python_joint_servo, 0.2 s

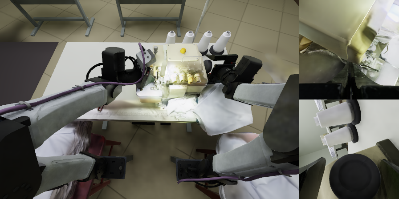R joints -19 106 48 31 -24 81, 470 -263 94, 90 12 -41, -41 0 -91, 87. L joints -16 90 47 13 40 18, 362 1 121, 46 -80 -38, -86 -51 4, 0. Camera 68 -3 554, 41 3 -91, 3 -100 -2
right.servo_j([-0.328, 1.850, 0.835, 0.545, -0.420, 1.420])
right.gripper.move(0.087)
left.servo_j([-0.282, 1.575, 0.815, 0.234, 0.694, 0.313])
left.gripper.move(0.000)

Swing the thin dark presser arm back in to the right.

left.servo_j([-0.306, 1.589, 0.797, 0.310, 0.698, 0.305])
